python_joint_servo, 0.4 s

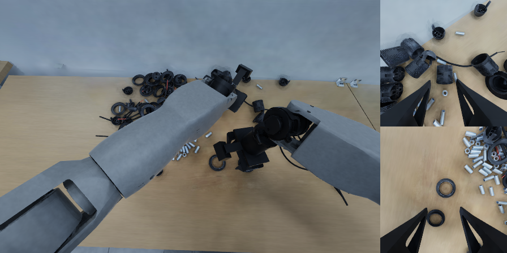R joints -22 -31 60 96 30 -28 70, 394 4 60, -11 29 -95, 94 35 0, 67. L joints 25 21 -52 -74 37 41 -5, 620 2 38, 47 -33 -82, -57 -82 0, 54. Torso joints -171. Base. Head 0 62. Camera 247 122 573, 42 4 -91, 8 -100 -1
right.servo_j([-0.382, -0.542, 1.055, 1.672, 0.530, -0.486, 1.213])
right.gripper.move(0.067)
left.servo_j([0.432, 0.368, -0.911, -1.292, 0.643, 0.715, -0.083])
left.gripper.move(0.054)
torso.move(-0.171)
base.move(0.000, 0.000, 0.000)
head.move(0.000, 1.089)

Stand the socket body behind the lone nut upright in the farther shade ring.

right.gripper.move(0.069)
left.servo_j([0.452, 0.361, -0.937, -1.252, 0.660, 0.692, -0.089])
